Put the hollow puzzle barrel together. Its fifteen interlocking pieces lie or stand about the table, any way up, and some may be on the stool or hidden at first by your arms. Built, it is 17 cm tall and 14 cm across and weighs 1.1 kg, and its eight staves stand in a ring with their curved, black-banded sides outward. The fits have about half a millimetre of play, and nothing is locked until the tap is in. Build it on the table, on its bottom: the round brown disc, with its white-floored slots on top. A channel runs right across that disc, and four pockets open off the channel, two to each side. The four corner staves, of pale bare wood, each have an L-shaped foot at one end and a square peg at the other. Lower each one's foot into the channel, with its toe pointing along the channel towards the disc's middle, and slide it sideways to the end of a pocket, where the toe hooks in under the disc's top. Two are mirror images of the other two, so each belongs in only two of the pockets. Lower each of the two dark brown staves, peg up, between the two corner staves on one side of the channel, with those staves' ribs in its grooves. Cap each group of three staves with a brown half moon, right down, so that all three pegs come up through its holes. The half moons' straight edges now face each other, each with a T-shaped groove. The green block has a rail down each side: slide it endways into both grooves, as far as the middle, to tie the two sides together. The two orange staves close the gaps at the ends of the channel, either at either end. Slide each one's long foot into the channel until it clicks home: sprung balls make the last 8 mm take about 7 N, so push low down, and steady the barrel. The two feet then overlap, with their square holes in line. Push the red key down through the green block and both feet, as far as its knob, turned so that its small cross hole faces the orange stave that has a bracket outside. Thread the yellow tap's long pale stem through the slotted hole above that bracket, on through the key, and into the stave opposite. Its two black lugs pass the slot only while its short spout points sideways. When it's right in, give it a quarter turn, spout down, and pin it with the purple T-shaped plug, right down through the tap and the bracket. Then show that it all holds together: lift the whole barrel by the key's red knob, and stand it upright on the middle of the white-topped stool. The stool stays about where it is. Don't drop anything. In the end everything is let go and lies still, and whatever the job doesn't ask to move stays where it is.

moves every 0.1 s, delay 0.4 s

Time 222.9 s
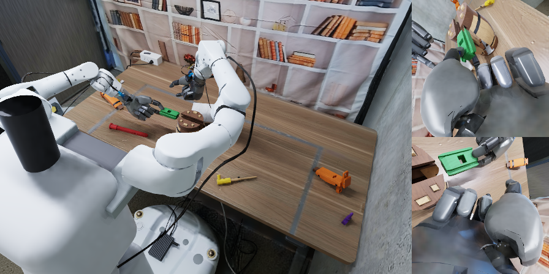C547 R467683500409542500458410489047e520619401 L454697480590501457498600499019e341644433

R501500503
hold
hold
hold
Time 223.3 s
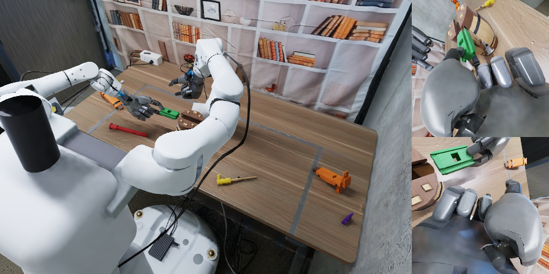C547 R466683503409541499459409492047e516615403 L454697480590501457498600499019e340643433

hold
hold
hold
hold
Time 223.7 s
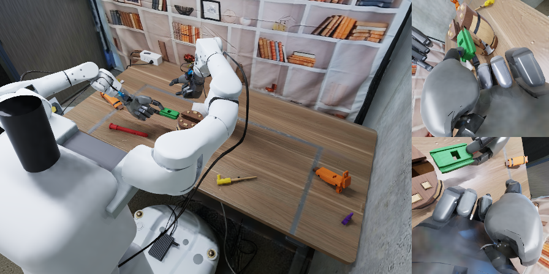C547 R466683503409541499459409492047e515615404 L454697480590501457498600499019e340642433

L501500500
L503500499
L504500499500500501490
L505500498
L504500498
L503501497
L503501498
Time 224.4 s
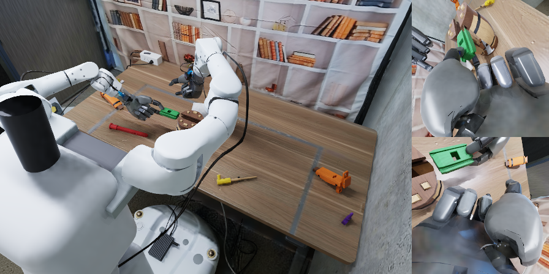C547 R466683503409541499459409492047e515615404 L454697481590502457498600499019e340642433

L503501497
L503501498
L502501498
L502501498e499496502
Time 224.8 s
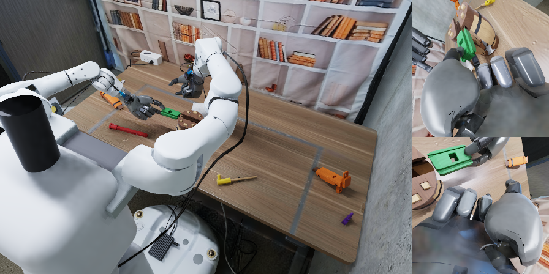C547 R466683503409541499459409492047e515615404 L456697480590502457498600499019e341643434

L502500498e499496502
L502501499
L504500498
L506500497
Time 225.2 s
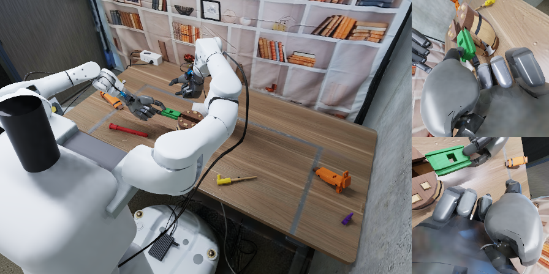C547 R466683503409541499459409492047e515615404 L456697480590501457498600499019e341643434

L507500496
L505500497
L503500499
hold
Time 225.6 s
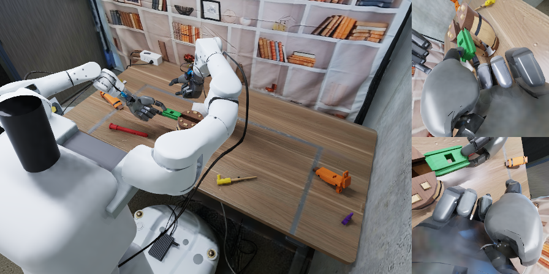C547 R466683503409541499459409492047e515615404 L458697479590502457497600499019e341642434

hold
hold
hold
hold
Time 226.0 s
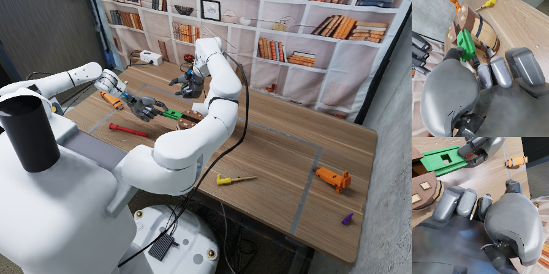C547 R466683503409541499459409492047e515615404 L459697478590502457497600499019e342643434

hold
L501500499
L503500498
L504500498
L505499497
L506499496
L507499496
L506500496
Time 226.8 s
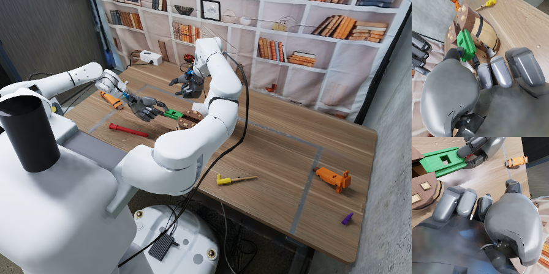C547 R466683503409541499459409492047e515615404 L460697478590502457497600499019e342644435

L506500496
L507500496
L506499497
L503499498
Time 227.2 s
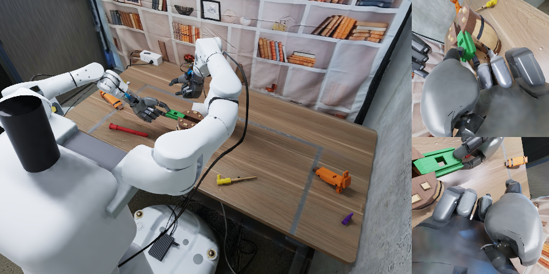C547 R466683503409541499459409492047e515615404 L462697477590502457497600499019e343645435

hold
hold
hold
L505500498500500500514
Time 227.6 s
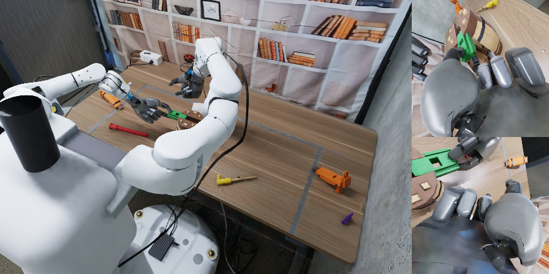C547 R466683503409541499459409492047e515615404 L464697476590502457497600499019e344645435

L509500496
L510500495500500500496
L508500495500500500488
L507500496
L507500496
L508500495
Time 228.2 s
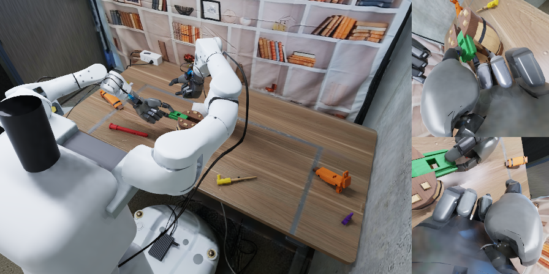C547 R466683503409541499459409492047e515615404 L466697475590502457497600499024e345646435

L507500496
L504500497
L502500498
hold
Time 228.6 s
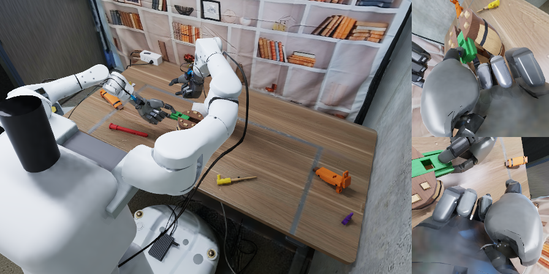C547 R466683503409541499459409492047e515615404 L469697474590502457497600499020e346647436

hold
L503500498
L506500496
L506500497499499500500
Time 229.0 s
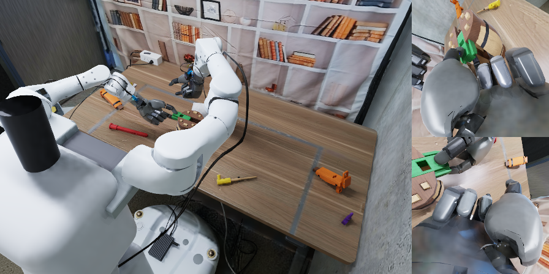C547 R466683503409541499459409492047e515615404 L470697473590502457497600499020e347648436

L503500498
hold
hold
hold
L504500498
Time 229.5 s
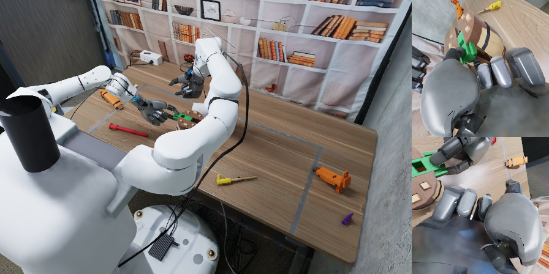C547 R466683503409541499459409492047e515615404 L471697472591502458497600498020e348649436

L508500496
L511500494
L511500494500501500500
L510500494
L508500496
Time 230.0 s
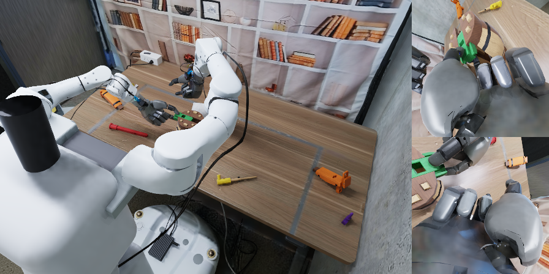C547 R466683503409541499459409492047e515615404 L473697472591502458497600498020e349649436

L507500497
L507500496
L507500496
L507500496
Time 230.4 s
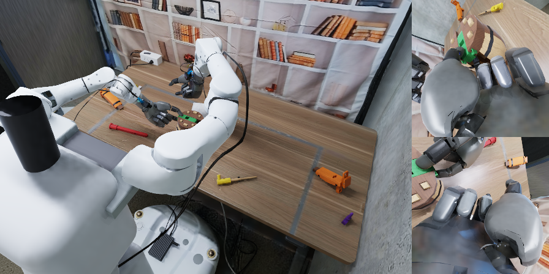C547 R466683503409541499459409492047e515615404 L477697470590502457497600498020e351651436

L504500498
L502500499
hold
hold
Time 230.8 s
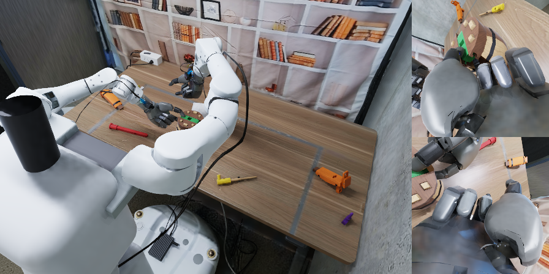C547 R466683503409541499459409492047e515615404 L479697469590502457497600498020e352652436

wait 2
L500500500500501500519
L500500500500501500519
L500500500501500500508
hold
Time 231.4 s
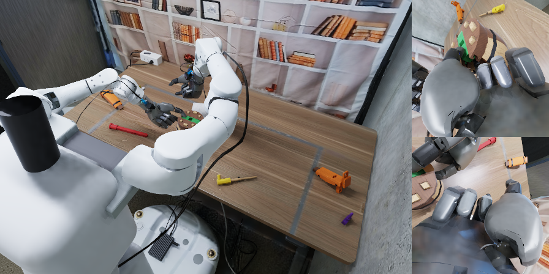C547 R466683503409541499459409492047e515615404 L480697468590502457497600498020e353652437

hold
hold
hold
L485500502
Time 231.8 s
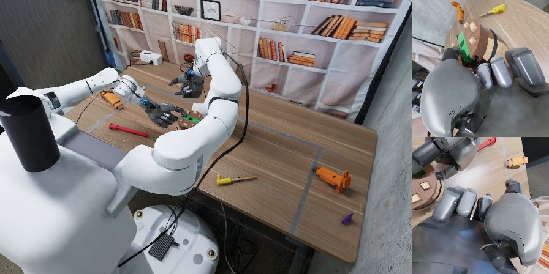C547 R466683503409541499459409492047e515615404 L480697468590502457497600498033e353652437

L472499503
L463500504501501502500
L462498501502502502500
L465498501502502502500
L466494499506506504531
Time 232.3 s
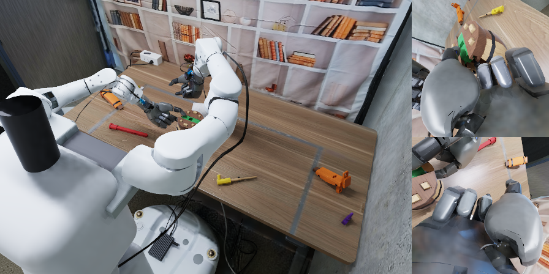C547 R466683503409541499459409492047e515615404 L475697469590501457498600499033e349650436

L466489496510511506531
L477489498508508504513
L478488500508508504500
L471488500510512506500
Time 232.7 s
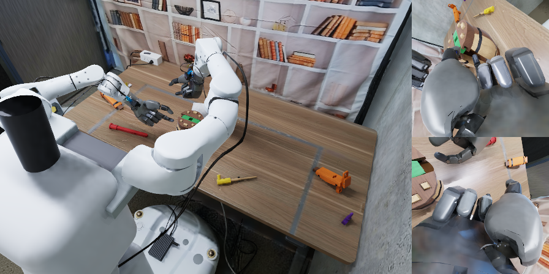C547 R466683503409541499459409492047e515615404 L461696469588506452494600503049e340642433

L467487504512513507500
L469487506513513507500
L470490506513513507500
L471492507512513507500
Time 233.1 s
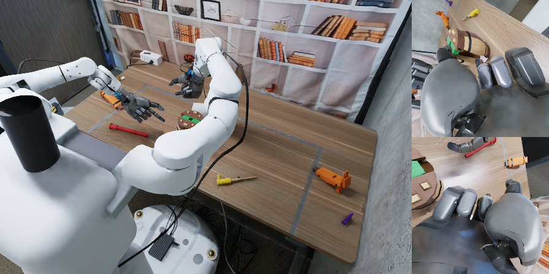C547 R466683503409541499459409492047e515615404 L449692468578520441489598517063e335633432

L472494508512513506500e493485494
L474495510512513506500e493487494
L474498510511513506500
L474500511511513507500
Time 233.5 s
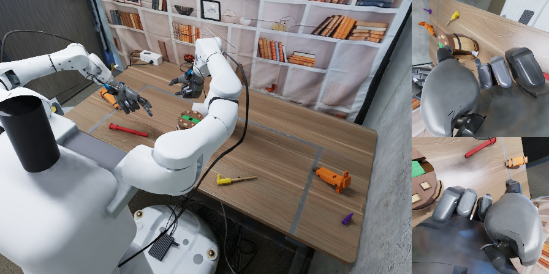C547 R466683503409541499459409492047e515615404 L436688471563539433484591538063e331623431

L474500513511513507500
L476501512510513506500
L475504513511512506500
L475505514511512506500
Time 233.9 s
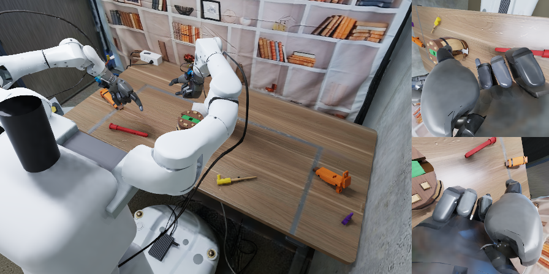C547 R466683503409541499459409492047e515615404 L426687476548554431484583554063e329619429

L475506514510513507500
L475506515510513507500
L476505516511513506500
L475506516511513506500e496508492
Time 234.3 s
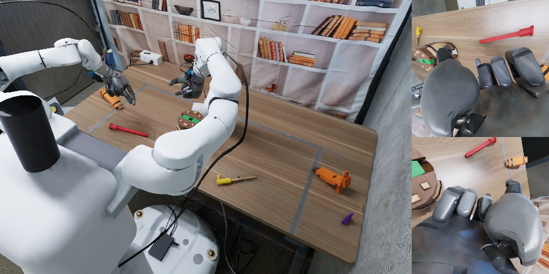C547 R466683503409541499459409492047e515615404 L415687484527572436490568572063e327619426

L474507515510512507500e496512492
L476507515510512506500
L477506517511513506500
L477507518511513506500
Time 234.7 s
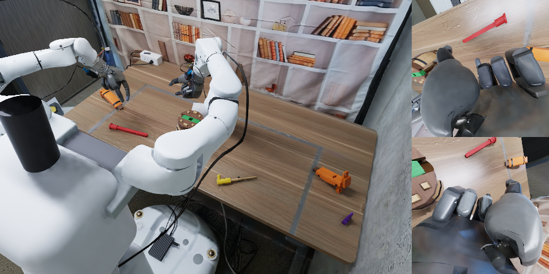C547 R466683503409541499459409492047e515615404 L404688492506584447499554584063e326620424

L477508519511512506500e499522493
L477508519511512506500e500526494
L482507520510512504500
L481505525511513505500
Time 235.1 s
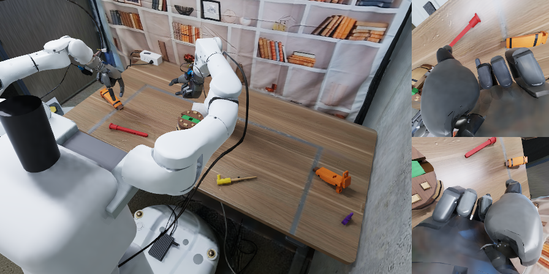C547 R466683503409541499459409492047e515615404 L394690499489592462511539591063e325624421

L479509526512513506500e503514500
L479512525511512507500e504519500
L485512526510512504500
L485511529511512505500
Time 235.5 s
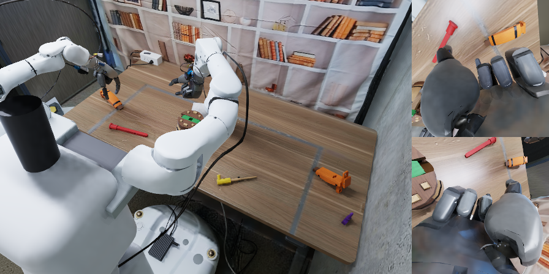C547 R466683503409541499459409492047e515615404 L386693507476595478523527593063e324629419

L489508518507507504500e506514503
L491509517506507503500e508518504
L493511526509510502500
L493509523507508502500
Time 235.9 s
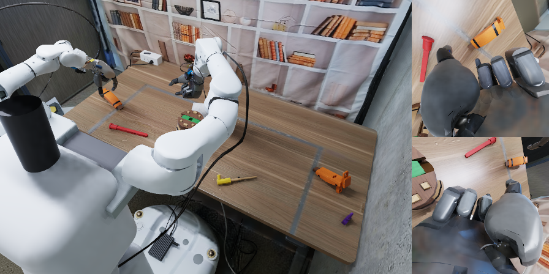C547 R466683503409541499459409492047e515615404 L377698520464593503540512591063e326633420

L494511520505507503500
L494511523506507504500e511511510
L494510521506506503500e511512509
L501506515504505500500
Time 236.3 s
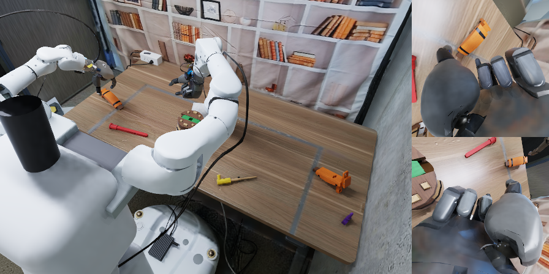C547 R466683503409541499459409492047e515615404 L373702529460590517550506587063e329637422

L500505512503504501500
L499505511503503501500
L500505509502503500500
L500505507502503501500
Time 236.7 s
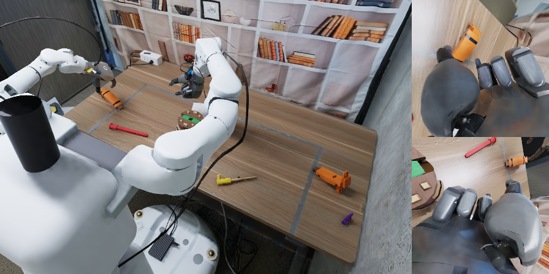C547 R466683503409541499459409492048e515615404 L370706536457586527557503582063e331639425

L501504507
L502504506501502500500
L501503506502502500500
L500504506502502501500e505506502
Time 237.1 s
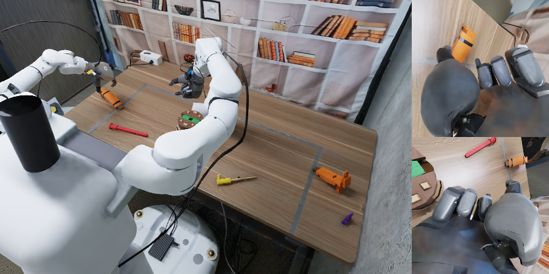C547 R466683503409541499459409492048e515615404 L368708541456584533561500579063e333640427

L501503503e505506502
L504500501
L502498501
L502499500
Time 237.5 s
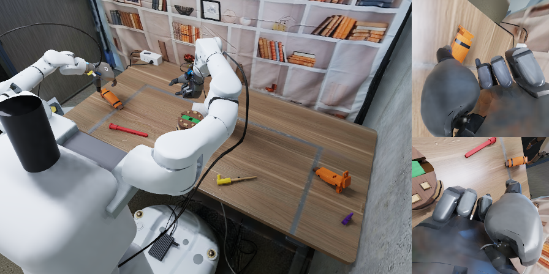C547 R466683503409541499459409492048e515615404 L367710543455582536563500578063e334640428

hold
hold
hold
hold
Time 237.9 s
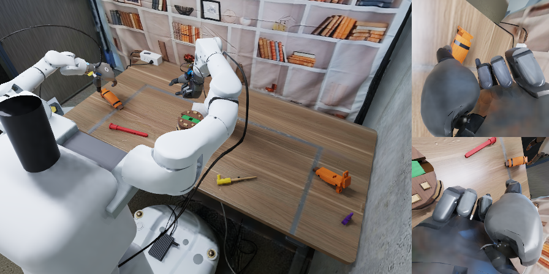C547 R466683503409541499459409492048e515615404 L368710543456582536563499578063e336641429

hold
L497508504499501499500
L493516508
L493513506
L496510505499500499500
L495511506
L494511505
L496509505
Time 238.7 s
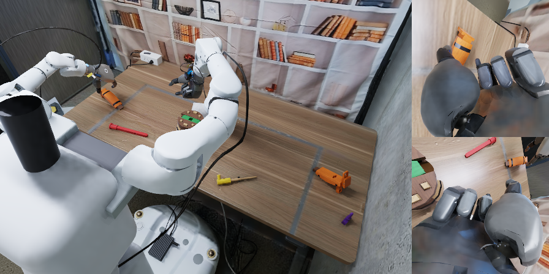C547 R466683503409541499459409492048e515615404 L366714545457583536564499577063e337642430

L496507505
L496507504
L496505503
L496505503
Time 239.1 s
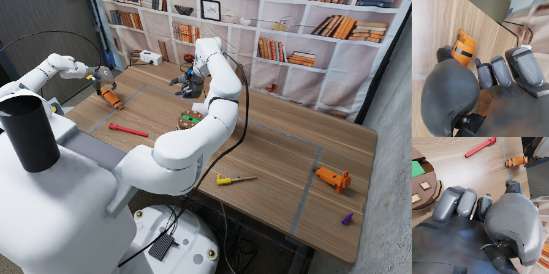C547 R466683503409541499459409492048e515615404 L364718547458583536564499577063e340642433

L496506504
L497506503
L499503502500500500460
L499500502500500500460
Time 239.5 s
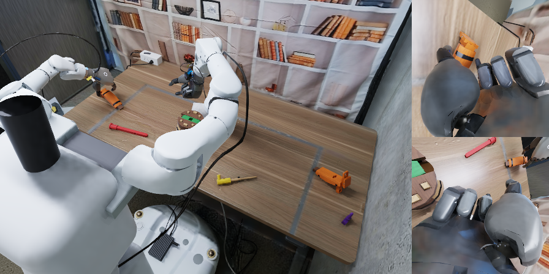C547 R466683503409541499459409492048e515615404 L363720548458584536564499577063e341643434

L499499501500500500462
L499499501500500500462
L500499501500500500462
hold
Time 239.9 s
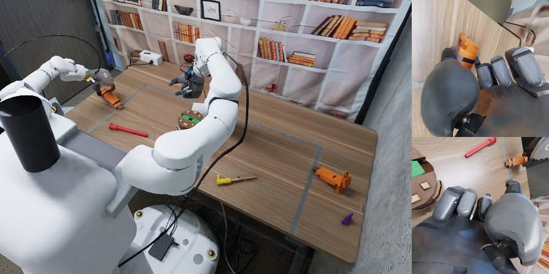C547 R466683503409541499459409492048e515615404 L362722549458584536564499577041e342643435

hold
hold
hold
R510498496500501502517 L500487500
